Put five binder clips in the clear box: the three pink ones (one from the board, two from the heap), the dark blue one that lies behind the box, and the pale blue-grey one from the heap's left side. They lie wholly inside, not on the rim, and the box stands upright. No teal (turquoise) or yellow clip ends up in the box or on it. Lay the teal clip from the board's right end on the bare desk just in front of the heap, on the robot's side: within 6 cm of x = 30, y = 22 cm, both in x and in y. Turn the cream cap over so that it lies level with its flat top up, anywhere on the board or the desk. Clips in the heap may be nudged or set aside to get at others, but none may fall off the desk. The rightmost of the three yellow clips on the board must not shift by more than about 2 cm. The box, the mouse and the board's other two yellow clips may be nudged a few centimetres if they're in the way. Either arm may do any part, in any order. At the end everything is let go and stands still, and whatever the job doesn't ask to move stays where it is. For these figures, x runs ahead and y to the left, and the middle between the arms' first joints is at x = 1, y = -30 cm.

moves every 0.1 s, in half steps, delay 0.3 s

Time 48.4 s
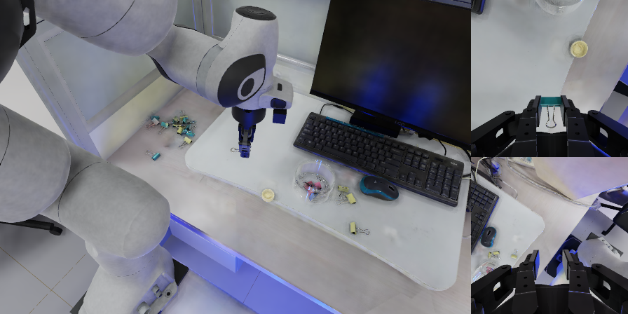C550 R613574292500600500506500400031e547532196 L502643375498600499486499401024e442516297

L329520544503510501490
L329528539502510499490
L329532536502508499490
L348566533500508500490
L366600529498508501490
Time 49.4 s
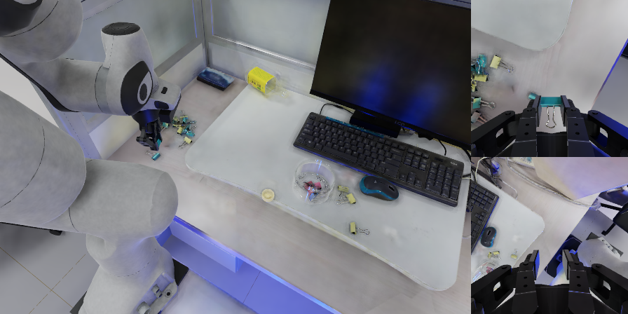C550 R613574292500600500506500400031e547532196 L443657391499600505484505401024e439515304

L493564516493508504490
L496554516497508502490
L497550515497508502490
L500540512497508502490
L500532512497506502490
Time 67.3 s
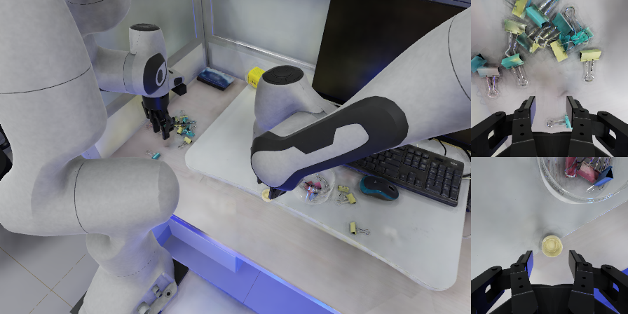C550 R518660357500600500548500412046e574527281 L439673419492600494571501429044e443523347

L495476519505562529500
L489482520505562529500
L485488522504562530500
L484494523504560528500
L485498525504560528500
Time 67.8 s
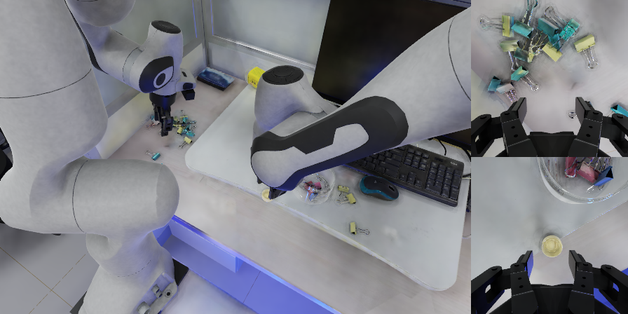C550 R518660357500600500548500412046e574527281 L439669423476597503537512408061e444522345

L486502527506562527500
L487506529506562527500
L489512529505560525500
L491516528504560523500
L493522527504560523500
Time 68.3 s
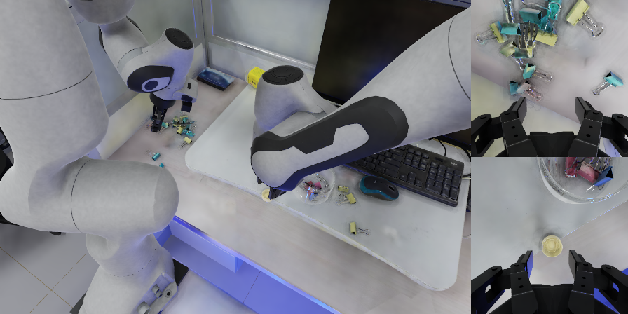C550 R518660357500600500548500412046e574527281 L435667426462591517494516402061e445522345

L493528527504560523500
L495536528503556521500
L496542530502552520500
L493552536502534511500
L489562541500518504500
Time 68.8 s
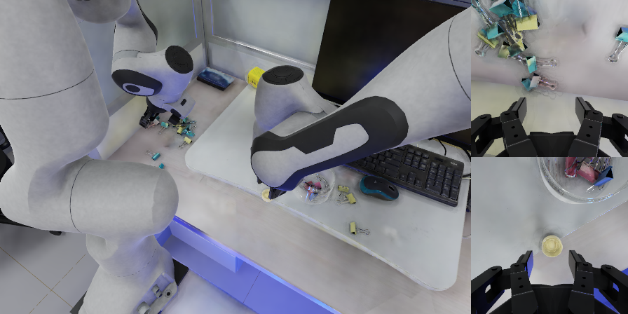C550 R518660357500600500548500412046e574527281 L431665430458583537452514413061e445522345

L489564541500508500500
L490564538
L491562533
L491558528
L490556527
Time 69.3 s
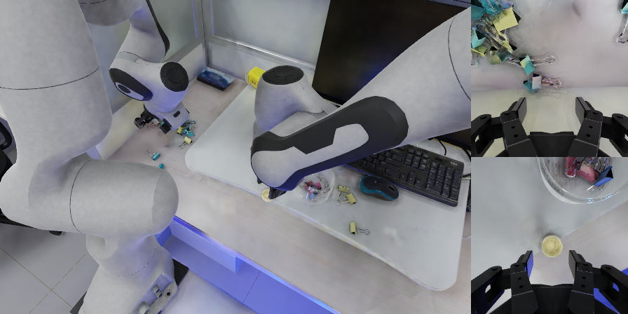C550 R518660357500600500548500412046e574527281 L428669433458579545437511423061e445524350

L489554525
L491546521
L496540516497502495500
L499534514
L501530513
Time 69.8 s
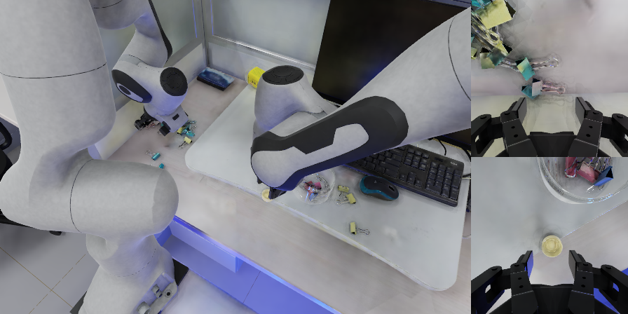C550 R518660357500600500548500412046e574527281 L426674437458578546436510424061e445528356

L502528511
L501528509
L500528507
L499522505
L500514504
